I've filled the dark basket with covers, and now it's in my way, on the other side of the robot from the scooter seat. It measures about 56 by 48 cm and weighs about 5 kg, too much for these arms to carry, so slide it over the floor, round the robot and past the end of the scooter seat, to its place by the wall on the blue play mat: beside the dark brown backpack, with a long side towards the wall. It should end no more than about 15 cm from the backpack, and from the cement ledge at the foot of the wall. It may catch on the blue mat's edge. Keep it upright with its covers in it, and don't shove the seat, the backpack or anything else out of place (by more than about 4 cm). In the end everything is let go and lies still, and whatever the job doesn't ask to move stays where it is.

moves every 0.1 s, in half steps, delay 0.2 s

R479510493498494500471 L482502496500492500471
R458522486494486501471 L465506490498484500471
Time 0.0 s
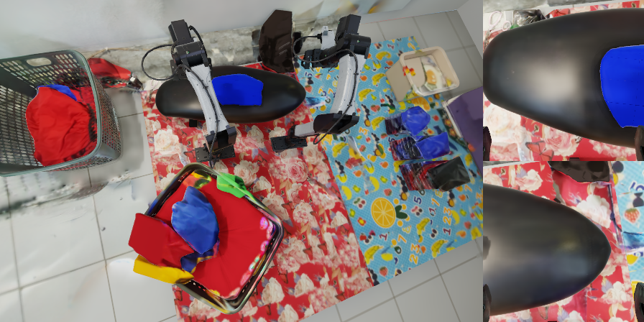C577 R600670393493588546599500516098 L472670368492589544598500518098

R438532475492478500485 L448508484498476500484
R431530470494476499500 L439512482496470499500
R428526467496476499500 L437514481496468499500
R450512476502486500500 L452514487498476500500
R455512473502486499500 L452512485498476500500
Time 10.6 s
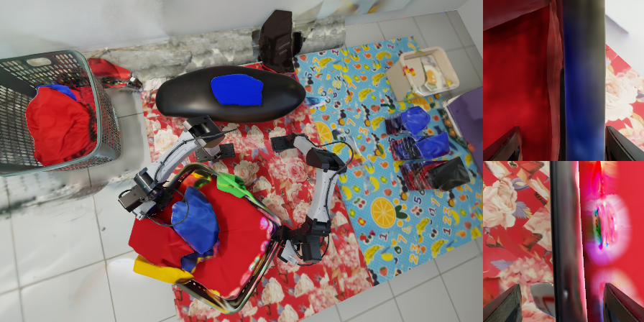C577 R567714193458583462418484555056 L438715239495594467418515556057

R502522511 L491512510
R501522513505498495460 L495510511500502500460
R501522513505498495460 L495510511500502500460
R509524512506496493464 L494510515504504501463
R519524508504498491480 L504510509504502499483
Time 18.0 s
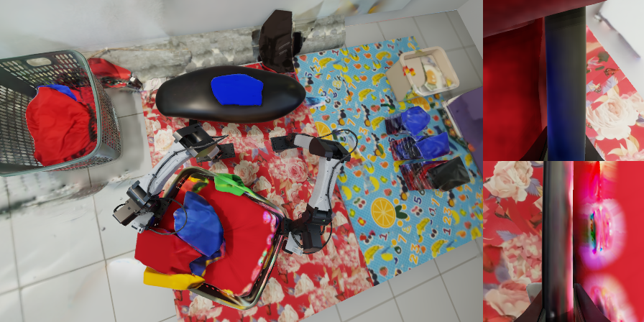C577 R572714203468586460409484538015 L437715229501594466410516541015

R502406472473502510490 L474430416472508516490
R504402474473502510490 L473426412469506517490
R506404483473498510490 L476426410469504517490
R508406492473496510490 L478426409469502517490
R513408499473494510490 L481426407468500515490
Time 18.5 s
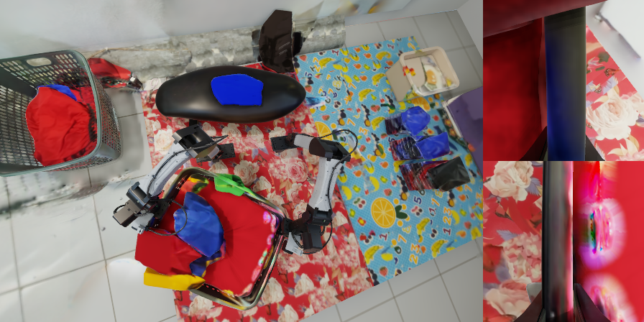C577 R572714202468586460409484538015 L437715228501594467410515541016

R515410508473494510490 L483426406468498515490
R517410514473492508490 L487426407468498515490
R518412521476492507490 L490426409468496513490
R520414527478492507490 L492426412466496513490
R519414531478494505490 L493426414467496511490
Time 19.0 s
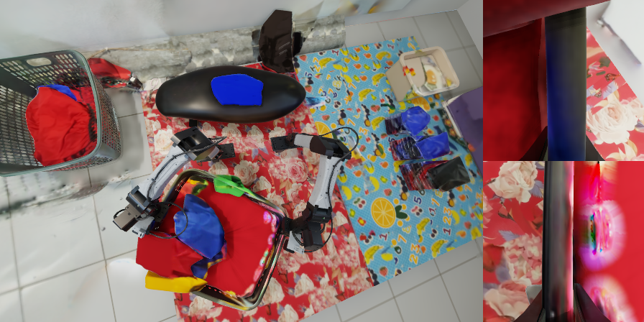C577 R573714203469585457408484535015 L438715225501594467409514538016

R519416535480494506490 L495426415467494511490
R518416537480494506490 L495426415467494511490
R516418539481494504490 L495426415467494509490
R515418540483494504490 L497426415467494509490
R515420542483494504490 L499426418467494509490
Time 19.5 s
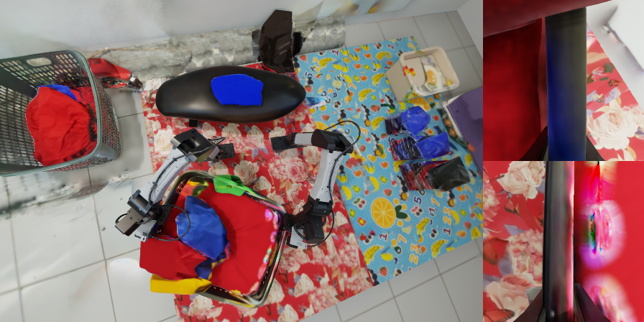C577 R576714206471584454406484530016 L439715222502594467407513534016

R514420544483494504490 L501426418468494507490
R514422546483492504490 L501426418468492507490
R512422546483492504490 L503428418468492507490
R510422545483492504490 L504428419468492507490
R510424545483492504490 L506428419468492505490
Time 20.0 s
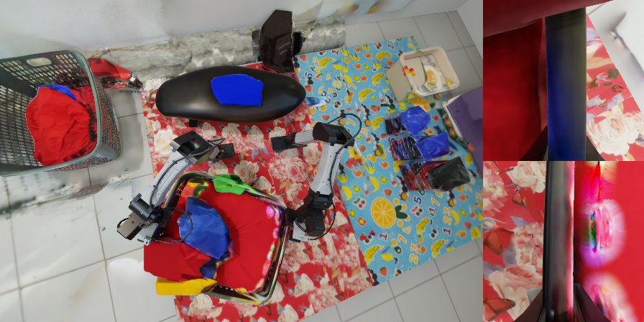C577 R579714212475583451404485524016 L442715219504594467405513528016

R510424545483492504490 L508428420470492505490
R508424545483492504490 L510428420470490503490
R508424547483492504490 L512428421470490503490
R508424547483490504490 L514428423470490503490
R508426547483490504490 L516430424469490503490
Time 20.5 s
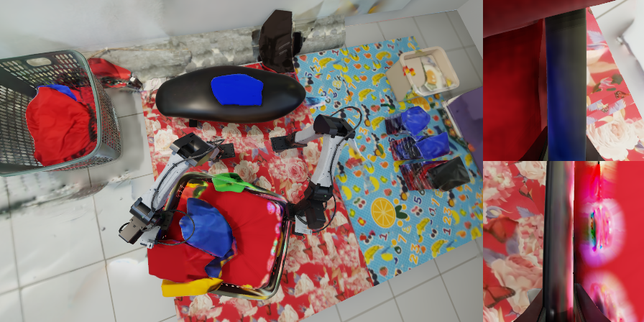C577 R581714218478583449403486517016 L444715216506594467403513522016

R500500500500500500490 L500500500500500500490
R500500500500500500490 L500500500500500500490
R495496487
R495496487 L503498497
R495494487
